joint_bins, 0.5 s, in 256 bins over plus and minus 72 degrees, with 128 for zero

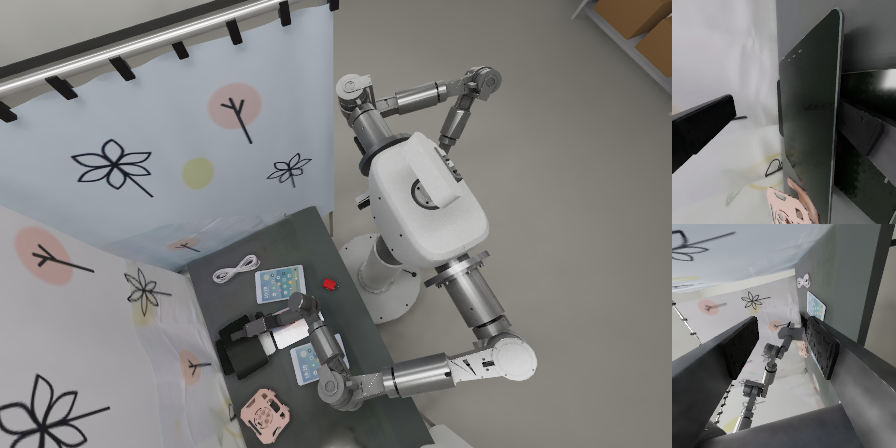R joints 165 106 -136 121 -25 51 -111, 58 -193 212, 99 8 -14, -15 18 -97, 45. L joints -160 -101 25 68 -12 -67 160, 647 46 72, 86 -12 -50, -50 3 -86, 94. Camera 346 200 1302, -14 -31 -94, -90 43 0

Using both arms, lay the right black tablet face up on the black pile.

128 128 128 128 128 128 128 122 126 127 132 135 125 122 126 255
